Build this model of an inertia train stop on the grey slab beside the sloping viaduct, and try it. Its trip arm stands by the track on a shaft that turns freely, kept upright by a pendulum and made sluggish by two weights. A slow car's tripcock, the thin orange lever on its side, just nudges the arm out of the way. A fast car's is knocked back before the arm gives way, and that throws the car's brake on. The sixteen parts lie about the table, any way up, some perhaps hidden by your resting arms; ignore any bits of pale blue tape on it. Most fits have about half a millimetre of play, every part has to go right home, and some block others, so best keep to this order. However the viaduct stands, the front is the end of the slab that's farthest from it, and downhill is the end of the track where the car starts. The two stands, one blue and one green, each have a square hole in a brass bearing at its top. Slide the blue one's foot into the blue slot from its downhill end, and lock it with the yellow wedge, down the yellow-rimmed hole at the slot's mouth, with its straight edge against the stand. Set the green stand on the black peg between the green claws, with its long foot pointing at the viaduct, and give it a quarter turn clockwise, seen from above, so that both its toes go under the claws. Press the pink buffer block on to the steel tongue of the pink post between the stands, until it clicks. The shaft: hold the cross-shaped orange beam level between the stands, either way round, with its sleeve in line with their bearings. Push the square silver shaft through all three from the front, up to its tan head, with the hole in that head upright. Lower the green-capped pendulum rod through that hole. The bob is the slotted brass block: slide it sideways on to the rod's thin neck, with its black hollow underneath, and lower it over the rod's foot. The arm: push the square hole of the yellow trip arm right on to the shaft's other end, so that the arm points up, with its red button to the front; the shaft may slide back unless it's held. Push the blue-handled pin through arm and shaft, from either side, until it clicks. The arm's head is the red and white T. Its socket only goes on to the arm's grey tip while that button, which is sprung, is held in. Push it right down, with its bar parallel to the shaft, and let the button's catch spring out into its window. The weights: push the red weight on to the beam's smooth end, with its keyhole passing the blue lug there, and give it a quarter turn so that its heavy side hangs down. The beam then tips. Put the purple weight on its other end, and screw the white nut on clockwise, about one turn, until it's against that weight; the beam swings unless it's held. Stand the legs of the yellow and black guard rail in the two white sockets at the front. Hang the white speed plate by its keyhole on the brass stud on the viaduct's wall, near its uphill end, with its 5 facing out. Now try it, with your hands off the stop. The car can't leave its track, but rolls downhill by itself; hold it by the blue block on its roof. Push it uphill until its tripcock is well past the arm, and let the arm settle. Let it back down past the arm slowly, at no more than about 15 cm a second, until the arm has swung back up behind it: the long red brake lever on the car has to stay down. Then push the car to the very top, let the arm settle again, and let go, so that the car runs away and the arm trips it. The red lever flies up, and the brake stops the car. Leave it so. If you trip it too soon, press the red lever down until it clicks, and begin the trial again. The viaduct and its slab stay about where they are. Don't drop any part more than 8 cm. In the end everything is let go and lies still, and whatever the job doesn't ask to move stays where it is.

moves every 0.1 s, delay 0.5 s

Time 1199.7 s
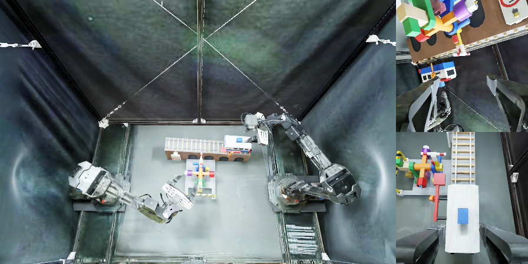C564 R558744360442582501499501400043 L492760313538553576420477556060

L501498498
L500499498
L500499499
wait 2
L496497501495496495500
R500500499500501500500 L491496502489492491500
L487494501485489489500
L485495502484489489500
L485495501484488489500
L484496502483487489500
L483497503484487489500
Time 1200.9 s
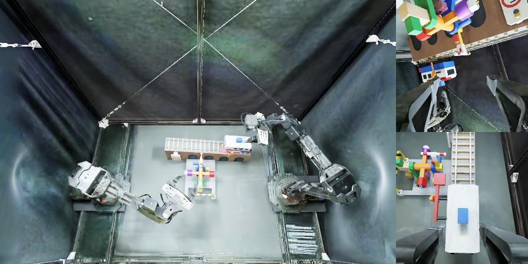C564 R558744360442582501499501400043 L492759312538554575419481555060

L484497503484487489500
L484498502483487490500
L484498501483486491500
L483499501483486491500
L484499500483486491500
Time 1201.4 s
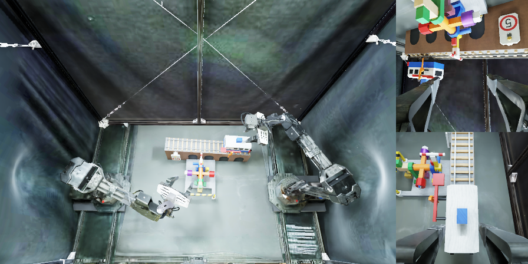C564 R558744360442582502498501400043 L487756310538563568411506545060

L484500500484486491500
L484500499483486491500
L484501499483486492500
L485500499483486492500
L486501499483486492500
